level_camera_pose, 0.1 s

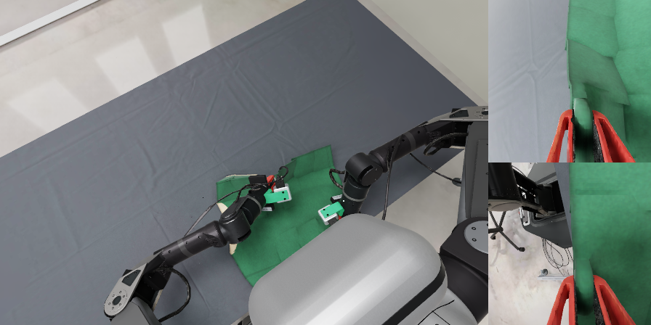R 300 857 99, -1 87 -50, -29 47 83, 11. L 80 814 228, 45 62 64, 27 59 -76, 12. Camera 926, 0 94 33, 100 0 0
R575714275499587450471547583011 L520703307545562564527559424012

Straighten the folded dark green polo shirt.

R575714275499587450470547583000 L521704303546562564528559424000
